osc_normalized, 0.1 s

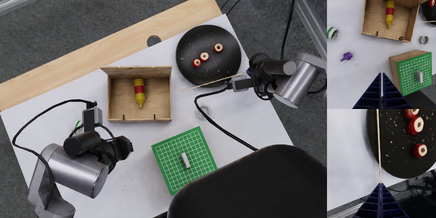R 330 -339 34, 37 11 -92, 92 -16 35, 4. L 277 107 177, 16 -29 -94, -23 -94 25, 6. Camera 171 29 1129, 15 -7 -99, -43 -90 0

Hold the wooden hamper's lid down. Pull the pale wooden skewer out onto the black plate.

[0.000, 0.000, 0.000, 0.002, -0.005, -0.004, 0.77, -0.139, 0.038, -0.021, 0.083, 0.040, 0.045, 0.63]
